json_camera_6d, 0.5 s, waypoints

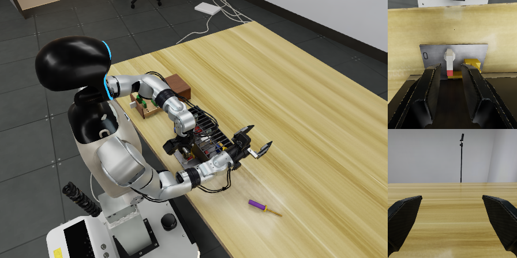R 219 20 825, 80 -55 25, 59 63 -51, 78. L -34 91 890, -4 66 75, -53 -65 54, 24. Camera 790, 0 -65 -76
{"right": {"position": [0.219, 0.020, 0.825], "rotation": [-0.125, -0.556, -0.822, 0.588, 0.626, -0.512], "gripper": 0.078}, "left": {"position": [-0.034, 0.091, 0.890], "rotation": [-0.846, 0.380, -0.373, -0.532, -0.650, 0.543], "gripper": 0.024}}

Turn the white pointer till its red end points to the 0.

{"right": {"position": [0.219, 0.021, 0.824], "rotation": [-0.125, -0.555, -0.822, 0.588, 0.626, -0.512], "gripper": 0.078}, "left": {"position": [-0.025, 0.086, 0.888], "rotation": [-0.844, 0.405, -0.351, -0.536, -0.645, 0.545], "gripper": 0.023}}
